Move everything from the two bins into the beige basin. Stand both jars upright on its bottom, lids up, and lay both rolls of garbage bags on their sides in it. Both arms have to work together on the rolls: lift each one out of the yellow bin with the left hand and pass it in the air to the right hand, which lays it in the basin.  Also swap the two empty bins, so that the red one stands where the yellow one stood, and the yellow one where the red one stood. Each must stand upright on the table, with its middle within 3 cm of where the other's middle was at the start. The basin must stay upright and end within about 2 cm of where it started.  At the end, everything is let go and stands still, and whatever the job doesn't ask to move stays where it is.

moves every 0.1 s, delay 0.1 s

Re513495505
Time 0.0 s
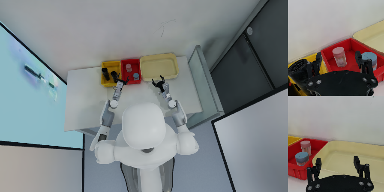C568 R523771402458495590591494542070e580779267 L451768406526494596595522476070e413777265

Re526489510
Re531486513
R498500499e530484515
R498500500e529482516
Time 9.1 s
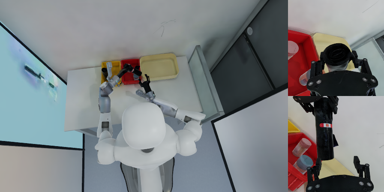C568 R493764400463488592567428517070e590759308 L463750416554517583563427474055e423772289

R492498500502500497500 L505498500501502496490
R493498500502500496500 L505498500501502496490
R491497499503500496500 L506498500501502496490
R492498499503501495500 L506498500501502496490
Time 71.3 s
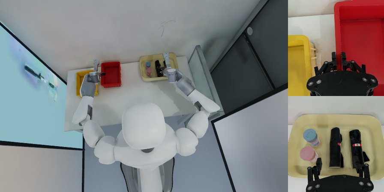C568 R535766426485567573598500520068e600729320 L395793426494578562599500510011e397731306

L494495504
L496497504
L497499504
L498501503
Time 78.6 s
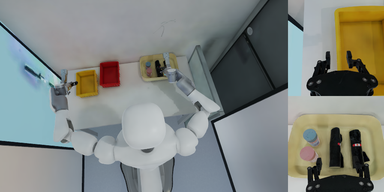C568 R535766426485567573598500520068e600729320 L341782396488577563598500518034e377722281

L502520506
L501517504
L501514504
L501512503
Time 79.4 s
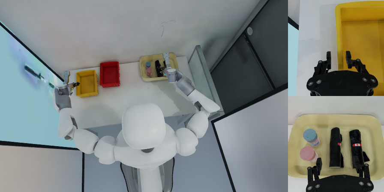C568 R535766426485567573598500520068e600729320 L340792399488576563598500518031e380726286

L502508502
L503508502
L503505501499501500469
L502503501500501500469
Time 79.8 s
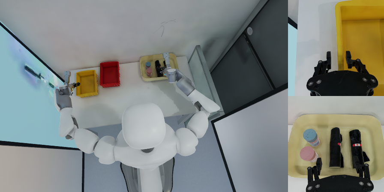C568 R535766426485567573598500520068e600729320 L340794400488577563598500518025e381727287

L502501501500500500481
L502501501500500500489
L502501501500500500489
L502501501500500500489
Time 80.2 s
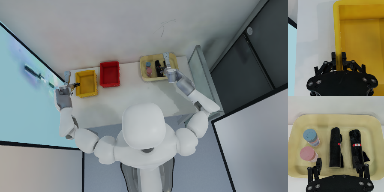C568 R535766426485567573598500520068e600729320 L341794400488577563598501518012e381727287

L502501501
L502501501
L502501501
L502501501
L502501501
L502501500
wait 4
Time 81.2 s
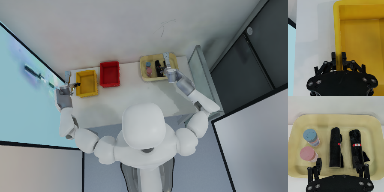C568 R535766426485567573598500520068e600729320 L341794400488576563598501518012e381726287

L499486500
L499471499
L498450502
L499439503
L505443506
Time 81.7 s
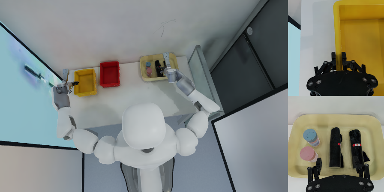C568 R535766426485567573598500520068e600729320 L341783399488578562598501518012e379723285

L511454507
L523473510
L530485512502501499490
L535494511
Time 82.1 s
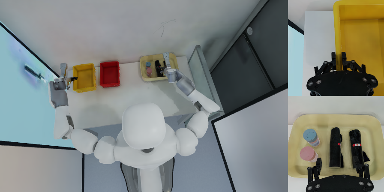C568 R535766426485567573598500520068e600729320 L347769402487577563598501519012e378719285

L537497511500502499490
L538498512
L538497513501502500490
L538498512
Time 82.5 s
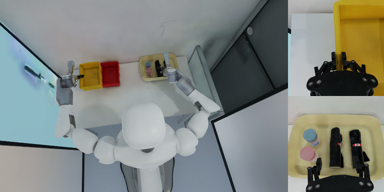C568 R535766426485567573598500520068e600729320 L360769406488577563598501517012e379721287

L538498512
L538498512500502499490
L538497512
L537496512
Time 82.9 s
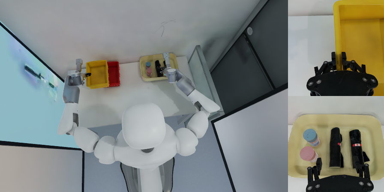C568 R535766426485567573598500520068e600729320 L374769411489577563599501516012e382723290

L538497512501502500490
L538498512e509498512
L537498512e509497513
L536495512
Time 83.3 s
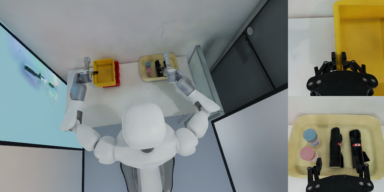C568 R535766426485567573598500520068e600729320 L389769415490577563599501515012e385724296

L537494512501502499490
L538495513
L536495513
L537495513501501500490
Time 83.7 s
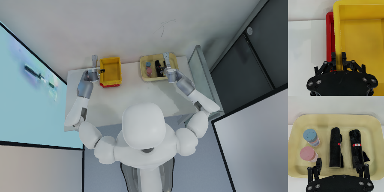C568 R535766426485567573598500520068e600729320 L402769420491577563599501513012e391725301

L536495512
L536494512501501499490
L536494513e517495515
L536494513502501499490e518494515
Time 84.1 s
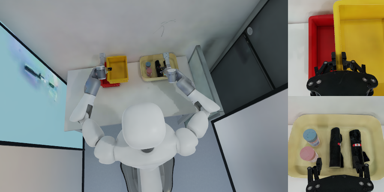C568 R535766426485567573598500520068e600729320 L417769424492578563599500512012e397726308

L535495512
L535496512501501500490
L536496512
L533498511500501500490
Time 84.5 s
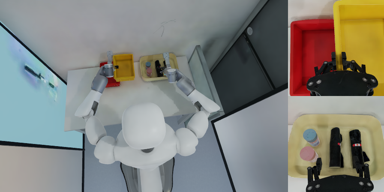C568 R535766426485567573598500520068e600729320 L431769429493577564599500511012e405725314

L530501510
L519512507
L510521505
L502532502
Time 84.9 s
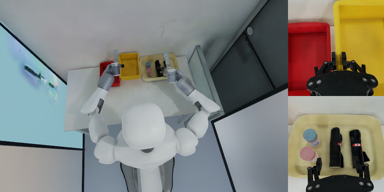C568 R535766426485567573598500520068e600729320 L440773433493577564599500510012e413726318

L502532500
L500521500
L501516500
L501515502
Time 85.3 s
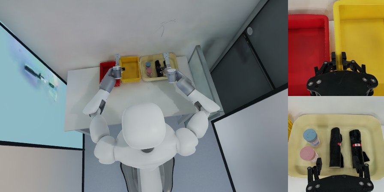C568 R535766426485567573598500520068e600729320 L441784433493577563599500510012e414730318

L501517501
L501513501
L501507501
L501505501
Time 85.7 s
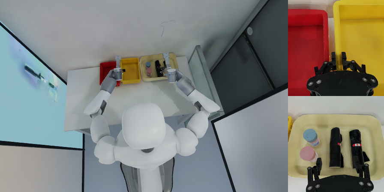C568 R535766426485567573598500520068e600729320 L441790433493577563599500510012e415732317

L501505501
L501506501
L501506501
L501505501
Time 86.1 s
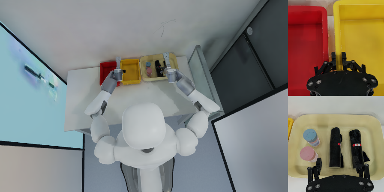C568 R535766426485567573598500520068e600729320 L441793432493577563599500510012e416733317

L501504501
L501503501501501500514
L500502501500501500507
L500501500500500500505
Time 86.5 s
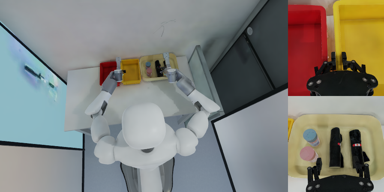C568 R535766426485567573598500520068e600729320 L441794433494577564600500510016e416733317

hold
hold
hold
hold
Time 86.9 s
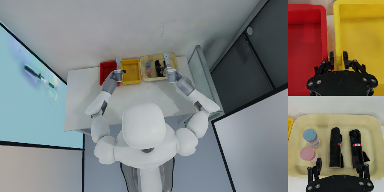C568 R535766426485567573598500520068e600729320 L441794433493577564599500510019e415733317

L500486499
L500474497
L499459490502500500507
L498452482503500500507
L498452472505500500520
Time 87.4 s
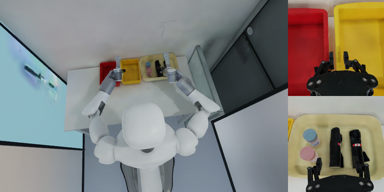C568 R535766426485567573598500520068e600729320 L441784429493577564599500511023e411732315

L498454466506500500516
L498466467505501500520
L498473473505500500512e480503484
L499486485503500500507e490504491
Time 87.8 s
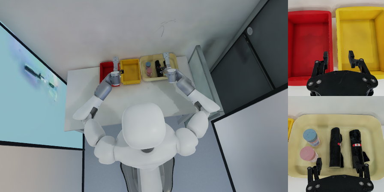C568 R535766426485567573598500520068e600729320 L440768417492572569599500511046e399731308

L501495496
hold
hold
hold
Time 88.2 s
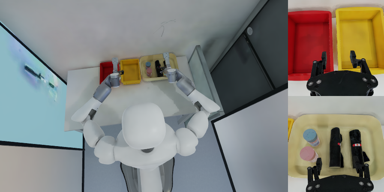C568 R535766426485567573598500520068e600729320 L441765414493571571599500511049e397732306

hold
hold
hold
hold
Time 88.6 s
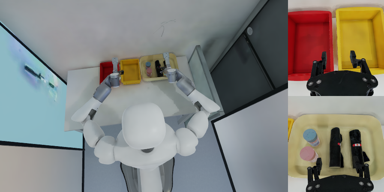C568 R535766426485567573598500520068e600729320 L441765414493571570599500511049e397732306

hold
hold
hold
hold
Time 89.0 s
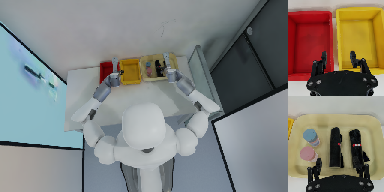C568 R535766426485567573598500520068e600729320 L440765414493571570599500511049e397732306

hold
hold
hold
hold
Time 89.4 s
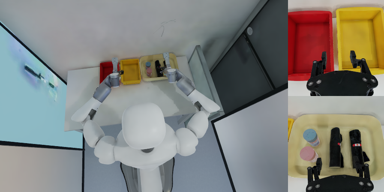C568 R535766426485567573598500520068e600729320 L440765414493571570599500511049e397732306

done
